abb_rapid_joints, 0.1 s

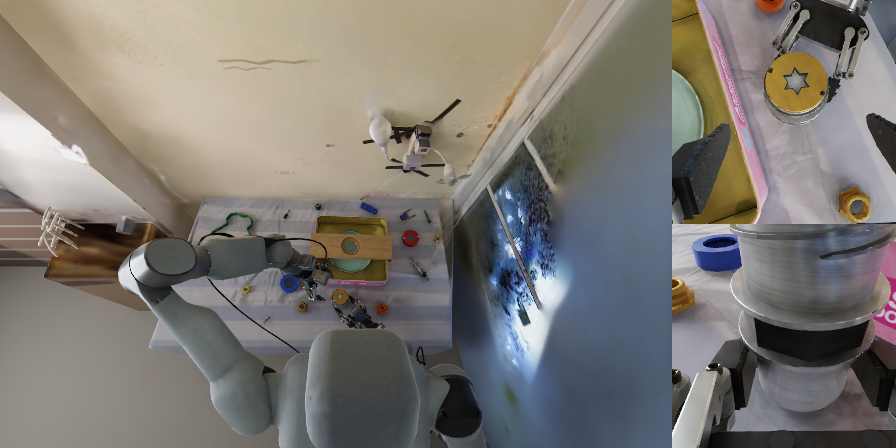R joints -95 69 8 110 -1 0 -14, 316 32 24, 68 64 -34, 69 -73 0, 56. L joints -65 -57 126 -113 -64 -4 33, 329 70 149, -15 -47 -87, -95 31 -1, 84. Camera 36 25 1293, 43 1 -90, 0 -100 -1
T_ROB_R: MoveAbsJ [-94.8,69.5,8.0,110.4,-0.8,0.3,-14.3], vmax, fine, tool0;
T_ROB_R: g_MoveTo 55.9;
T_ROB_L: MoveAbsJ [-64.9,-56.6,126.1,-113.4,-63.8,-4.3,32.6], vmax, fine, tool0;
T_ROB_L: g_MoveTo 83.8;

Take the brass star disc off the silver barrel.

T_ROB_R: g_MoveTo 42.3;
T_ROB_L: MoveAbsJ [-64.7,-55.7,125.4,-114.4,-65.3,-4.6,32.1], vmax, fine, tool0;
T_ROB_L: g_MoveTo 83.6;
